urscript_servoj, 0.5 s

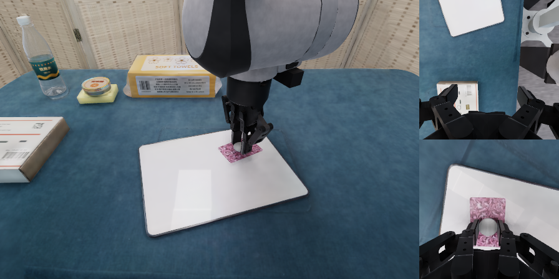R joints 22 22 1 -135 -1 157 37, 467 -55 30, 0 0 -100, -85 -53 0, 27. L joints 0 -39 1 -153 0 112 44, 326 257 302, -4 -2 -100, -100 -3 4, 85. Camera 104 -6 342, 76 4 -65, 5 -100 0
servoj([0.3855, 0.3804, 0.0111, -2.3642, -0.0225, 2.7401, 0.6404]) # right
rq_move(175) # right
servoj([0.0076, -0.6876, 0.0199, -2.6761, -0.0068, 1.9503, 0.7757]) # left
rq_move(0) # left

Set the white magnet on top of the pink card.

servoj([0.3847, 0.2764, 0.0135, -2.3810, -0.0189, 2.6569, 0.6385]) # right
rq_move(76) # right
